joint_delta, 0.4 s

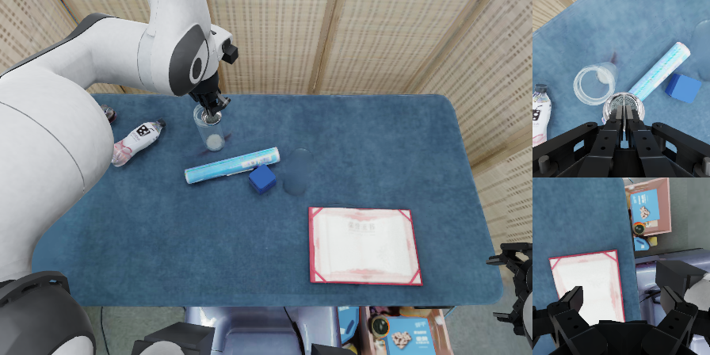R joints -10 -39 -15 -153 -11 113 28, 298 -404 300, -2 0 -100, -100 1 2, 85. L joints 7 16 -11 -104 3 119 -27, 625 214 262, 0 0 -100, -39 -92 0, 3. Camera 241 26 866, 35 4 -94, 14 -99 1

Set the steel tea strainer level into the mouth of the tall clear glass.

L515569509587514480526497
